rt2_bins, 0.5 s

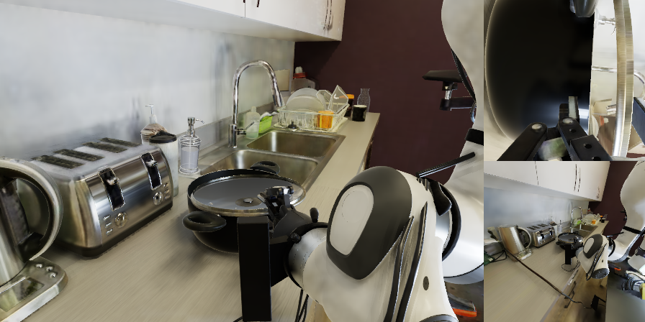R 490 160 120, 66 -74 -13, 9 -10 99, 46. Camera 327 646 396, 38 -87 -33, -92 -40 0

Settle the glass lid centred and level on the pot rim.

0 124 133 128 128 128 128 121
